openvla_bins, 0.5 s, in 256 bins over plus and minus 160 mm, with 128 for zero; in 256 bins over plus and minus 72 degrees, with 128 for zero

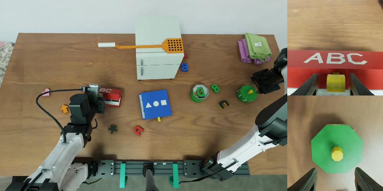R 543 -38 759, 17 30 94, 28 90 -33, 41. L -210 0 735, 9 -54 84, 99 12 -3, 34. Camera 794, 1 -34 -94

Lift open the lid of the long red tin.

128 128 128 128 128 128 117 128 128 128 128 128 128 65
